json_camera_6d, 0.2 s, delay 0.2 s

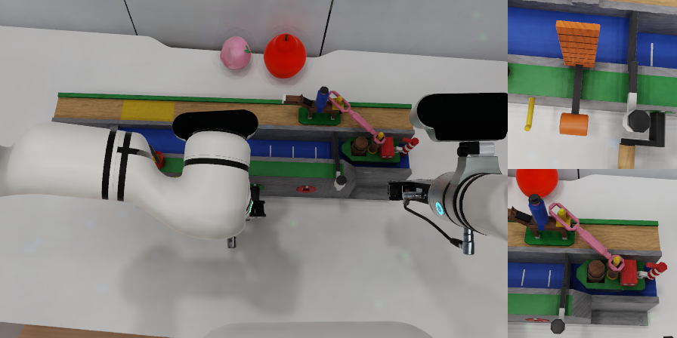R 221 25 626, 1 -2 100, 100 -5 -1, 32. L -28 74 697, 1 21 98, 100 -9 1, 26. Camera 771, 0 -38 -93
{"right": {"position": [0.221, 0.025, 0.626], "rotation": [-0.048, -0.999, -0.024, 0.999, -0.047, -0.007], "gripper": 0.032}, "left": {"position": [-0.028, 0.074, 0.697], "rotation": [-0.086, -0.973, 0.214, 0.996, -0.087, 0.006], "gripper": 0.026}}

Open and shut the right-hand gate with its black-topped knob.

{"right": {"position": [0.136, 0.030, 0.634], "rotation": [0.025, -0.991, -0.133, 1.000, 0.027, -0.011], "gripper": 0.029}, "left": {"position": [-0.029, 0.085, 0.658], "rotation": [-0.654, -0.739, 0.160, 0.752, -0.658, 0.036], "gripper": 0.031}}
